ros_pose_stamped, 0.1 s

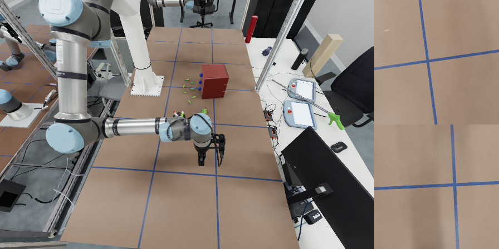R 487 -777 240, 9 6 -99, -5 -100 -6, 88. L 479 746 289, 12 2 -99, -17 -99 -4, 88. Camera 431 -1133 1009, -4 58 -82, 100 6 0
right_pose: {position: {x: 0.4872, y: -0.7774, z: 0.2398}, orientation: {x: -0.998, y: 0.025, z: -0.044, w: 0.030}}
right_gripper: {position: 0.0876}
left_pose: {position: {x: 0.4792, y: 0.7462, z: 0.2895}, orientation: {x: -0.994, y: 0.085, z: -0.061, w: 0.017}}
left_gripper: {position: 0.0876}

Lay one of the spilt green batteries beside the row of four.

right_pose: {position: {x: 0.4945, y: -0.7615, z: 0.2345}, orientation: {x: -0.999, y: -0.014, z: -0.039, w: 0.022}}
